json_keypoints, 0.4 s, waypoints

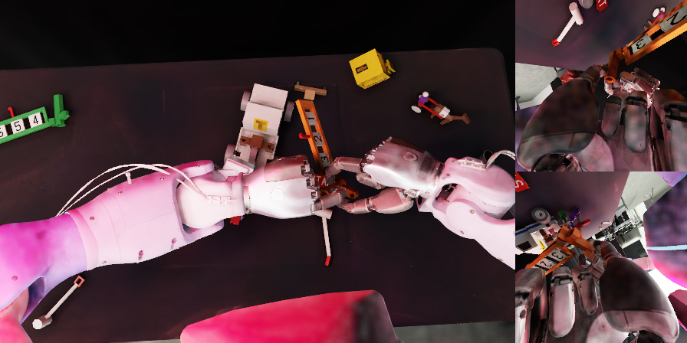R 347 -125 193, -10 71 -70, -94 -29 -15, 29, tips -52 -69 199, -48 -107 199, -28 -75 101, -8 -76 93, 11 -84 84. L 347 -108 182, 16 -67 -73, 11 -72 69, 19, tips -46 82 193, -45 109 192, -28 79 97, -7 80 91, 12 87 82. Camera 240 24 946, 20 -2 -98, -11 -99 0
{"right": {"points": [359.4, -210.1, 276.3, 370.4, -117.9, 196.4, 323.8, -132.2, 188.7], "thumb": [-52.2, -69.1, 199.2], "index": [-47.8, -106.7, 199.2], "middle": [-28.2, -74.6, 100.9], "ring": [-8.3, -75.7, 92.6], "little": [11.3, -83.9, 83.7]}, "left": {"points": [328.5, -27.4, 269.5, 349.4, -121.7, 195.7, 345.0, -94.1, 169.2], "thumb": [-45.8, 81.5, 193.3], "index": [-44.8, 108.7, 192.4], "middle": [-27.6, 78.8, 96.6], "ring": [-6.9, 80.2, 90.7], "little": [12.4, 86.7, 82.2]}}

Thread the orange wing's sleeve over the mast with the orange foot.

{"right": {"points": [358.7, -226.9, 275.2, 371.0, -134.2, 195.6, 321.9, -149.3, 187.5], "thumb": [-51.8, -69.9, 199.0], "index": [-47.6, -106.0, 198.9]}, "left": {"points": [329.4, -24.1, 273.2, 349.9, -110.7, 192.1, 347.1, -96.3, 178.5], "index": [-44.8, 108.8, 192.4], "middle": [-27.8, 78.9, 96.4], "ring": [-6.9, 80.1, 90.8]}}
